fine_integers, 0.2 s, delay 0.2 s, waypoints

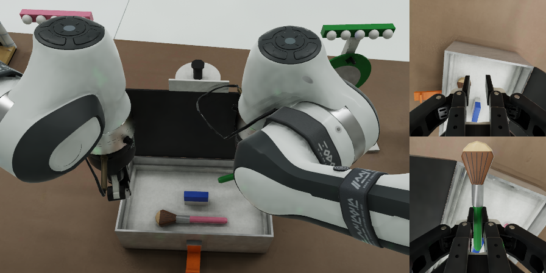R 395 -58 142, 12 2 -99, -91 -39 -11, 12. L 330 170 162, 2 1 -100, 97 25 2, 24. Camera 36 4 733, 59 4 -81, 9 -100 1
39486,-5830,14215,-25521,16875,-1334,1224,33029,17008,16155,19257,24737,305,2438

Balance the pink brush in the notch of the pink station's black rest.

38323,-12190,15480,-26860,14289,-1048,31,32494,9490,15602,19865,24367,22,2396
